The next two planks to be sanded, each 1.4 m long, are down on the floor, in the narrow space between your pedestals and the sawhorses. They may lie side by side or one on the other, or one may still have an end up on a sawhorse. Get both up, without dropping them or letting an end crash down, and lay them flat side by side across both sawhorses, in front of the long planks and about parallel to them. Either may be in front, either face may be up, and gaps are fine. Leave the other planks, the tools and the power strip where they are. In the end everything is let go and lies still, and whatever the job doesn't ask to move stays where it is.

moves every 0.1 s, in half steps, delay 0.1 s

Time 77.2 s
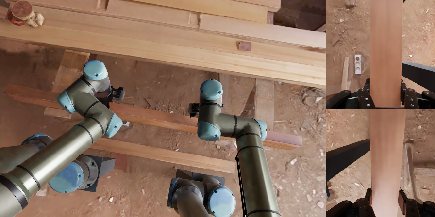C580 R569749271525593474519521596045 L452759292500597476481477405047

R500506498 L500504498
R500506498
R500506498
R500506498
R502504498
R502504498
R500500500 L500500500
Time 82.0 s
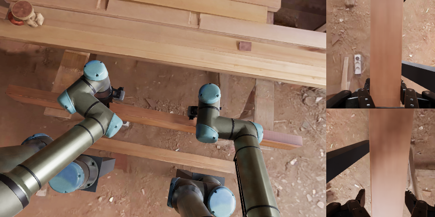C580 R569756270525593474519521596068 L452760292500597476481477405047

hold
hold
hold
hold
R500500502500500500460
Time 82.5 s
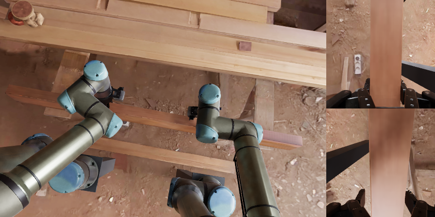C580 R569756270525593474519521596068 L452760292500597476481477405047

R500500502500500500460
R500500502500500500460
R500500502500500500460
R500500500500500500460
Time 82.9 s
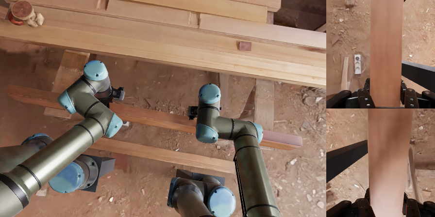C580 R569756270525593474519521596047 L452760292500597476481477405047

R500500500500500500460
R500500500500500500460
hold
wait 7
L500500500500500500521
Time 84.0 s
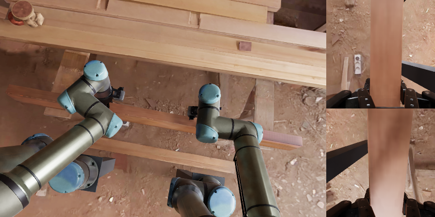C580 R569756270525593474519521596047 L452760292500597476481477405047

L500500500500500500521
L500500500500500500521
L500500500500500500513
hold
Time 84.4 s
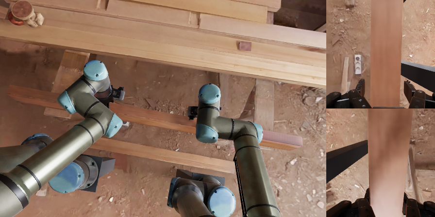C580 R569756270524593474519521596047 L452760292500597476481477405068

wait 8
L492504500
L486506501
L486506501
L488506501
L487506499
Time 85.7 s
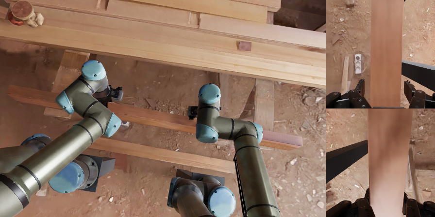C580 R569756270525593474519521596047 L450760293501597477481477404068

L485508499
L488506501
L490506500
L490506500
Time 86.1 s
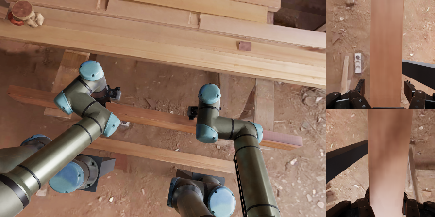C580 R569756270525593474519521596047 L448761293501597477481477404068

L490506500
L490504500
L491504498
L491504498
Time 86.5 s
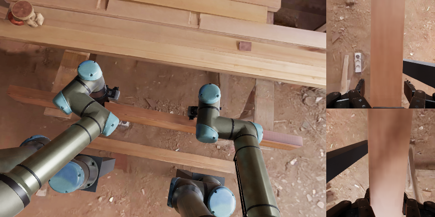C580 R569756270525593474519521596047 L446762293501597477481477405068

L494504499
L494504501
L494504499
L494504499
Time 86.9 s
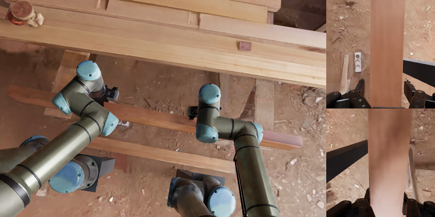C580 R569756270525593474519521596047 L445762293501597477481477404068

L494504499
L494502499
L494504499
L494504499
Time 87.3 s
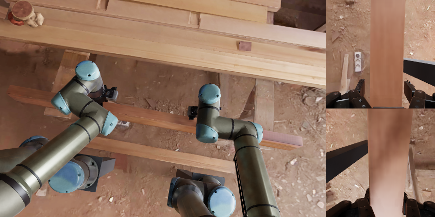C580 R569756270525593474519521596047 L444763293501597477481477404068

L494504499
L494504499
L494504499
L496504499
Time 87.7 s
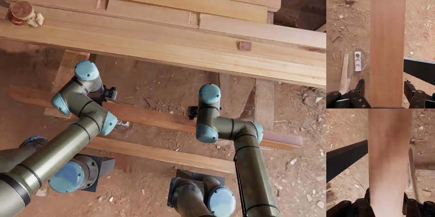C580 R569756270525593474519521596047 L443763293501597477481477404068

L496502499
hold
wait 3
L500502498500500500460
L500502498500500500460
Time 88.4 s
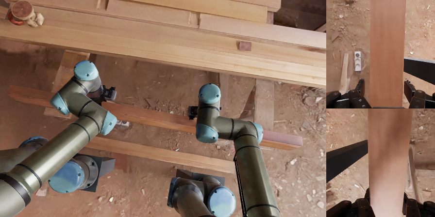C580 R569756270525593474519521596047 L443763293501597477481477405066

L500500498500500500460
L500500500500500500460
L500500500500500500460
L502500500500500500460
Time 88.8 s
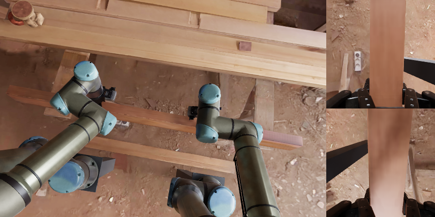C580 R569756270525593474519521596047 L443764293501597477481477405047

L502500500500500500460
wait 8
R500496502 L500496502
R501492504 L501492504
R500486508502500500490 L502486508
R500484508 L502482510
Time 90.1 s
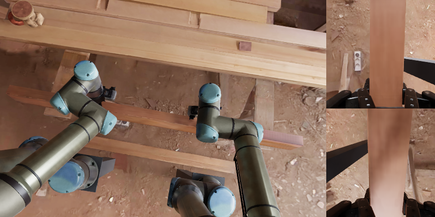C580 R569755270525593474519521596047 L443763293500597476481477405047

R501482512 L503480514504500499490
R503482514502500500490 L505478515
R504484518 L506480521
R504486520 L507482523
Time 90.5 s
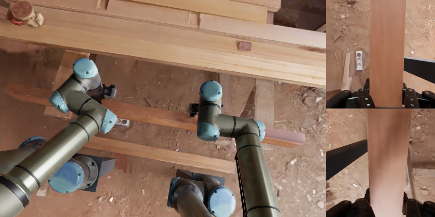C580 R570752273525594476519519596047 L443759296500597478481478404047

R502490520504500499490 L505488523506500499490
R502494518506500499490 L504492520508500498490
R501498514510498498490 L503494516512500498490
R502500510510498498490 L504496511512498498490
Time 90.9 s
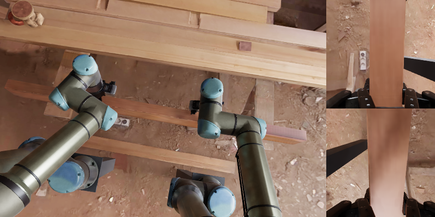C580 R570750277526594479519516597047 L444758299501598481481482403047

R502500510512498499490 L504496511514498497490
R503500514512498499490 L505498515514498497490
R502502518512498499490 L505498522514500497490
R503502522512498498490 L505498523514500497490
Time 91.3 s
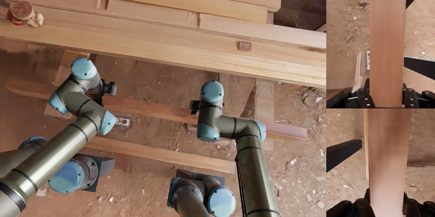C580 R571750279527595487518508598047 L444758302503599489482490402047

R503502524512500498490 L505498525514500497490
R503502524512500498490 L505498523514498497490
R503502524512500498490 L505498525512498498490
R503502524512498498490 L505498525512498498490
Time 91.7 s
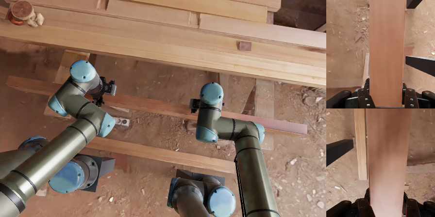C580 R571750284529596495518500598047 L445758306504600497482498402047

R505502523514498497490 L506498527514498497490
R505504523512498499490 L505498525514498497490
R503504524512498499490 L505498525514498497490
R503502526512498498490 L505498525514500497490
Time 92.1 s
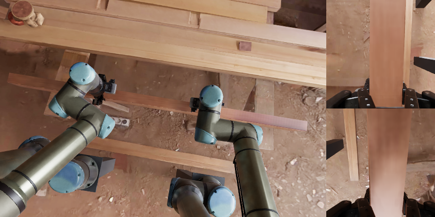C580 R572750289530595503517491598047 L446758310506600505483506402047

R503502524512498498490 L505500525514500497490
R505502523512498498490 L505500523514500497490
R505504522512500498490 L507498523514498497490
R505504522512500498490 L505500523514498497490
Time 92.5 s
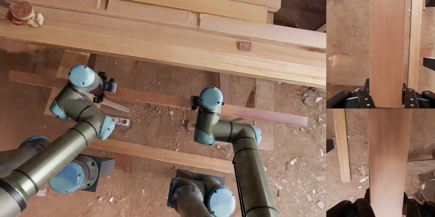C580 R573750293531594511516483597047 L446758315507599513484514402047

R505504523512500498490 L505500525514498497490
R503502524512498499490 L505500525514500497490
R503504524512498499490 L505498523514500497490
R505504522512498498490 L505498523514500497490
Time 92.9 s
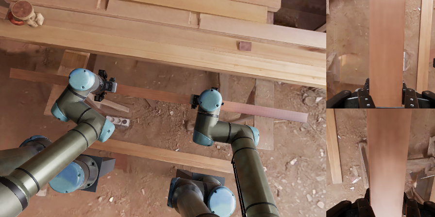C580 R574750298533593519515475596047 L447758319509597522485523404047

R505504522512498498490 L505500523512498498490
R504504520512498498490 L507500523512498499490
R504504520514498499490 L505500522514498499490
R502504520512500499490 L505500522514500497490
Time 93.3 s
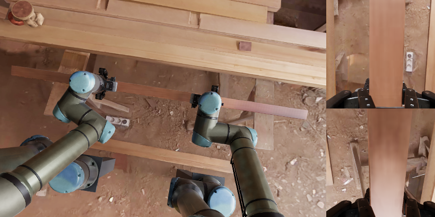C580 R575751301534590527514467594047 L448758322509595529486530406047

R503504522512500498490 L505500522514500497490
R503504522512500498490 L505500523514498497490
R505504522514498497490 L506500521514498497490
R504504520514498499490 L506500521514498497490
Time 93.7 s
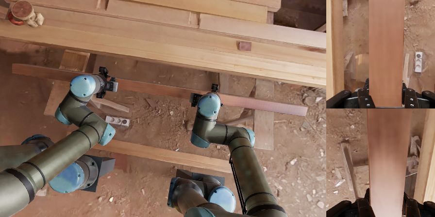C580 R575751305535587534513460591047 L448759326510592537487538408047

R504504520512498498490 L505498522514500497490
R502504520512498498490 L505498522514500497490
R502504520512498498490 L505500522514500497490
R502504520512498499490 L505500522514498497490
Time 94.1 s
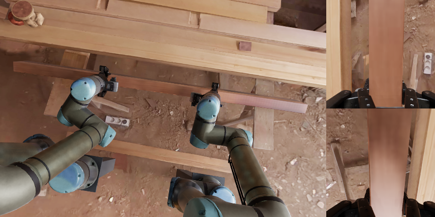C580 R576751309536584541511453587047 L449759330512589544488545412047

R502504520512500499490 L505500522514498497490
R504504520512500499490 L505500522514498497490
R503504516514500497490 L506500517514498497490
R502504512514498497490 L505498515514500497490
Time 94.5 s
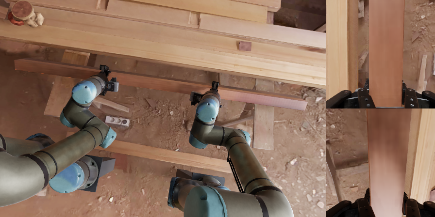C580 R577752313536580548511446583047 L450760333512585551489552415047

R502504510514498497490 L502498512514500497490
R500504510512498498490 L502498512514500497490
R500504510512498498490 L502500512514498497490
R502504510512498498490 L502500512514498497490
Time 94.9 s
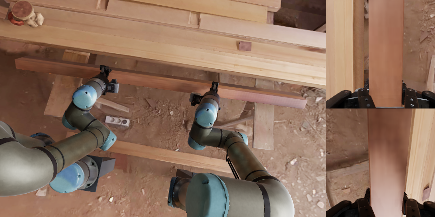C580 R577752315537575554509439579047 L450760335513581558490559420047

R502504512512498499490 L503500514514498497490
R503504514512500499490 L503500514514498497490
R501506516510500500490 L504502520512498498490
R502508518508500498490 L504502520510500498490
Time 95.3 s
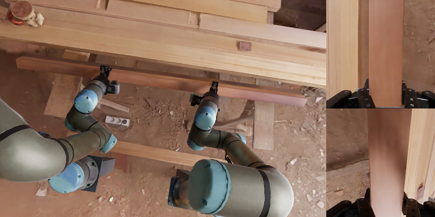C580 R578753317538571560508433574047 L450761337514576564492565424047

R501506516 L504500520506500499490
R501504516504500499490 L504498518506500499490
R501504514506500499490 L504500518506500499490
R499506516506498499490 L502500518508500498490
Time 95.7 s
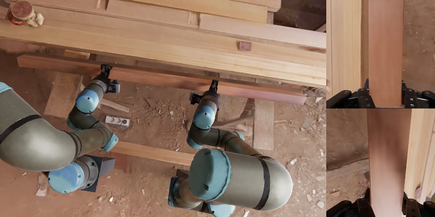C580 R578754320538569562508431572047 L451762340514574566492567427047

R501504512 L503500514
R501502512504498499490 L503500514
R500504510 L503500514504500499490
R500504510504500499490 L503500514506498499490
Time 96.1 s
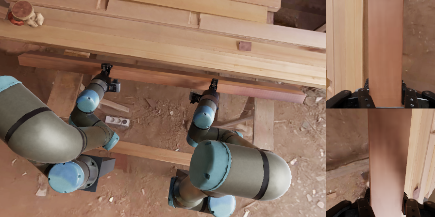C580 R578755322538567564507429570047 L451763342514572568492569428047

R500502510 L502498512506498499490
R500502508504500501490 L502498510
R500502508 L502496508
R499502506 L502498508504500497490
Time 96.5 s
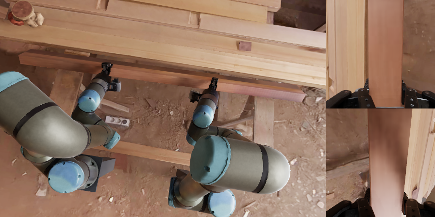C580 R578756324538566565507428569047 L451763343513571569492570429047

R499502506502500500490 L502498508
R499502506 L502498510
R499502504504500499490 L502498508
R501500506 L504498507504500499490
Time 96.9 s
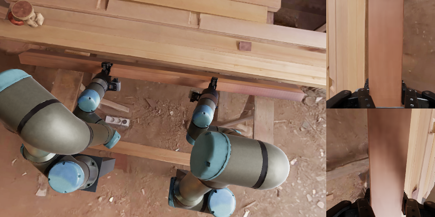C580 R578756324538565565507427568047 L451764344514570570493571430047

R499502506 L502498508
R499502506 L502498508
R499502504 L501498506
R501500504502500500490 L501498504504500499490
